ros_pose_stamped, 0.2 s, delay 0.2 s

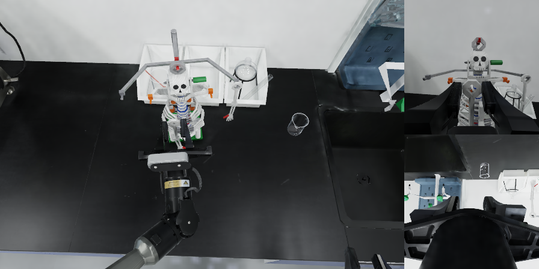R 209 -331 268, 85 -15 -50, 15 99 -3, 33. L 473 63 309, 97 11 19, 11 -99 0, 27. Camera 170 -13 839, 47 2 -88, 4 -100 0
right_pose: {position: {x: 0.2092, y: -0.3310, z: 0.2676}, orientation: {x: 0.059, y: 0.864, z: -0.054, w: 0.498}}
right_gripper: {position: 0.0332}
left_pose: {position: {x: 0.4734, y: 0.0630, z: 0.3095}, orientation: {x: -0.634, y: -0.036, z: -0.771, w: 0.045}}
left_gripper: {position: 0.0267}

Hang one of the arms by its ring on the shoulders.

right_pose: {position: {x: 0.2092, y: -0.3312, z: 0.2678}, orientation: {x: 0.058, y: 0.863, z: -0.055, w: 0.498}}
right_gripper: {position: 0.0341}
left_pose: {position: {x: 0.4816, y: -0.0107, z: 0.2953}, orientation: {x: -0.643, y: -0.022, z: -0.764, w: 0.043}}
left_gripper: {position: 0.0000}
